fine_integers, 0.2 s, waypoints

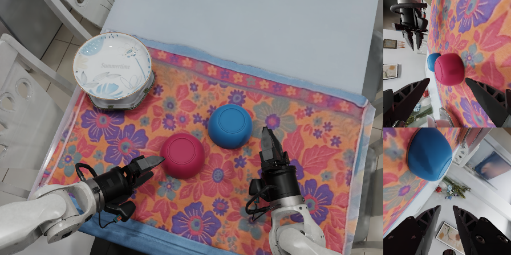R 473 -139 130, 91 42 -2, -23 53 82, 29. L 331 117 79, 65 -57 -50, -37 34 -86, 82. Camera 164 -27 942, 32 9 -94, 26 -96 0
47313,-13912,12966,4408,16452,10727,2923,33132,11684,7941,-9868,22078,-12650,8215

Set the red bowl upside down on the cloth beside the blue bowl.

47310,-13902,12977,4402,16447,10737,3036,32133,12292,10362,-9826,22109,-12638,8222
